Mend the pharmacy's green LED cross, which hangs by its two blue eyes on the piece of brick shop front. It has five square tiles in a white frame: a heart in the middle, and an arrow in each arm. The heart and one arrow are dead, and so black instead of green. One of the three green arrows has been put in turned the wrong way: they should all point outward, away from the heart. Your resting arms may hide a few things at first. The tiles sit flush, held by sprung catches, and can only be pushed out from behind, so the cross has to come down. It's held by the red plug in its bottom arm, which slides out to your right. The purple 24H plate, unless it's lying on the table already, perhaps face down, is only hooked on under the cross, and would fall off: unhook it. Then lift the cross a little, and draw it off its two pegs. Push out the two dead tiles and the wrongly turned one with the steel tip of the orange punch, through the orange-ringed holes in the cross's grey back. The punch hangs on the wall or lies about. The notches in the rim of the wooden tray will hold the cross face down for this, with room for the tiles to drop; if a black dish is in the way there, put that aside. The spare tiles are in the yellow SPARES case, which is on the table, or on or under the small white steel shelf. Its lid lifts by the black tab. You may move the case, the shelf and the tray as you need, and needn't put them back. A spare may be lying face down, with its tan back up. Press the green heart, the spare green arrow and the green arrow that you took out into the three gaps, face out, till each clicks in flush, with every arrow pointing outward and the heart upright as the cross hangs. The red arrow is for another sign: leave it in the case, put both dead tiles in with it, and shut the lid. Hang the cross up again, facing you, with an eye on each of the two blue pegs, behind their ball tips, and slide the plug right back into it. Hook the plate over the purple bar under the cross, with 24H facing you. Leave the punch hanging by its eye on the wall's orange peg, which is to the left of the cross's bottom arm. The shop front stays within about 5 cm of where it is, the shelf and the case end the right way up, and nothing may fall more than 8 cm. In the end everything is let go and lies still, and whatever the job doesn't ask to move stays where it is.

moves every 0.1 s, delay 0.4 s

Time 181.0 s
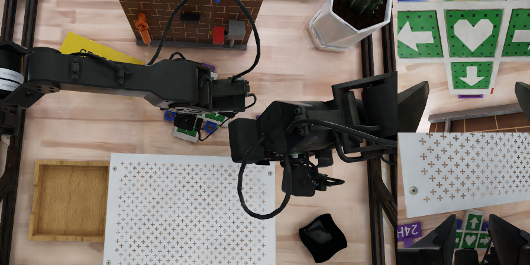C582 R522635258456588481410456503028 L499677301511593536404500529075

L502512504
L501511504
L501506502500500501460
L501503501500500500460
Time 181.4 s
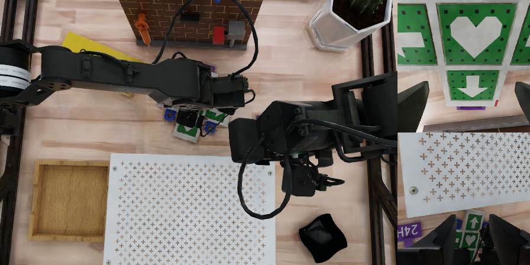C582 R522635258456588481410456503028 L500683304511593536404500528075

L501500500500500500460
L499501500500500500460
L500499500500500500460
L500500500500500500460
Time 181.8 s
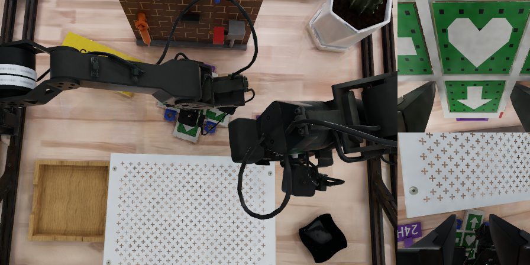C582 R522635258456588481410456503028 L500686305510593536404500528061

hold
hold
hold
hold
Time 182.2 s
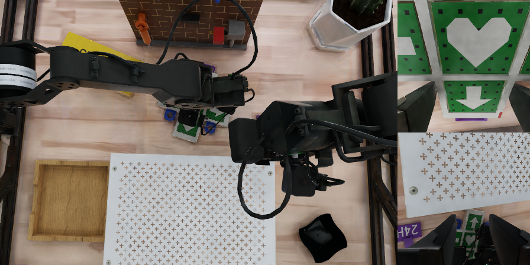C582 R522635258456588481410456503028 L500686305510593536404500528061

hold
R503498499500500502500 L500493500
R507496496499499503500 L500487500
R515491492499496506500 L499475501501492497490
R521488489499495509500 L497467502502485494490
R523486487499494510500 L496468504503476490490
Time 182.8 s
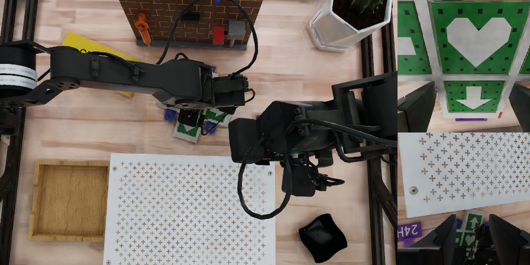C582 R522635258456588481411455503028 L500686305510593536404500528061

R523486488499494510500 L495474503503472488490
R517490492500496508500 L495480503504470486490
R511493495500498505500 L495480503504470485490
R505497498 L496482503504471485490
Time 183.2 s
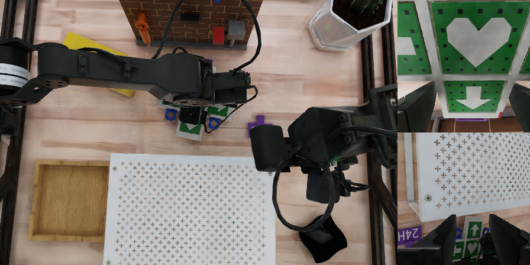C582 R529631253448582476416446498028 L499675306509591540401505511061

L496484502504471484490
L496486503505472483490
L496488503505472483490
L497488502505473482490
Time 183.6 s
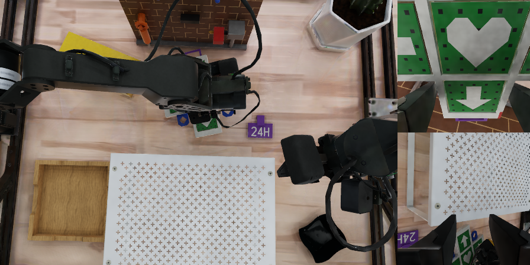C582 R534627251442578474421439495028 L497668307508587549407524471061

L498489502505473481490
L497492502505473480490
L498491502505474479490
L498492503506475479490
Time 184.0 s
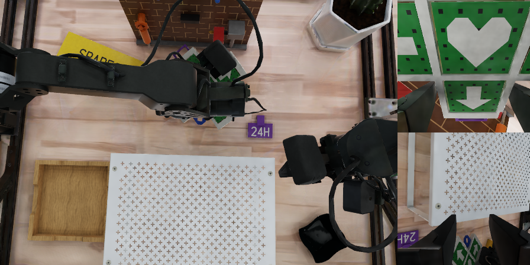C582 R534627251443578474421440495028 L495663308506581558433546442061

L497492503506475479490
L498492503506476477490
L498493504506477477490
L499493505506477476490
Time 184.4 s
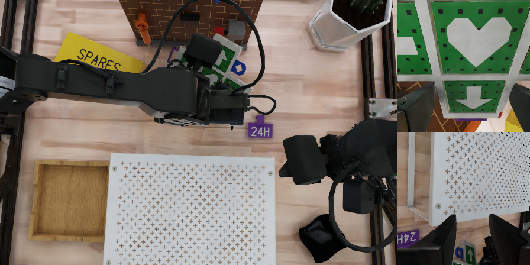C582 R534627251443578474420440495028 L494660309505574567472565429061

L499493505506478475490
L499493506507479475490
L499492507507479474490
L499493507506480474490
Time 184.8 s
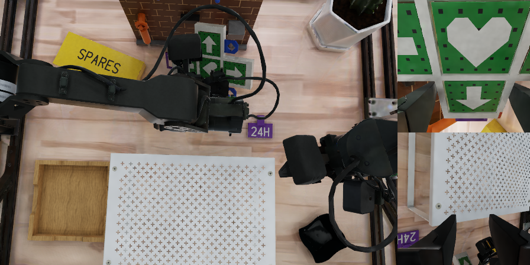C582 R534627251443578474420440495028 L493658310504567574517573433061

L499492508507481473490
L500491509507482473490
L500491510507482472490
L500490511507483472490
